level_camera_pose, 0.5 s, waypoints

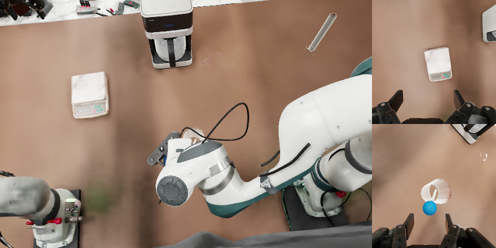R -6 881 241, 10 88 46, 68 -40 61, 58. L -521 666 650, 2 100 -3, 100 -2 0, 88. Camera 1131, -2 93 38, 100 2 0
R498720310510588546568460561058 L370666413502600497600498500088

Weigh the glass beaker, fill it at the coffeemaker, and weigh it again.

R498730316510588547568460561058
